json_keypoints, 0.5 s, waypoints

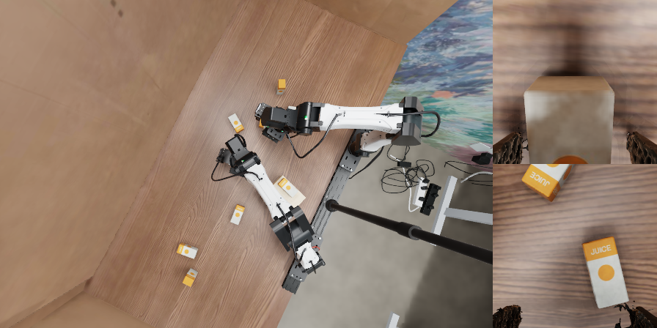R 374 -149 137, 37 -1 -93, -2 -100 0, 61. L 425 24 20, 20 3 -98, 15 -99 0, 61. Camera 366 72 964, 3 -6 -100, -90 -44 0
{"right": {"points": [329.7, -148.2, 248.5, 375.1, -108.1, 137.2, 373.8, -189.5, 137.2]}, "left": {"points": [401.0, 21.1, 137.5, 431.3, -15.8, 20.1, 419.1, 64.6, 19.9]}}

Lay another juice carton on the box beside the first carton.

{"right": {"points": [329.8, -148.4, 248.3, 375.0, -108.5, 137.0, 373.8, -189.4, 136.9]}, "left": {"points": [401.1, 21.1, 137.5, 428.9, 0.6, 20.0, 421.6, 48.5, 19.9]}}
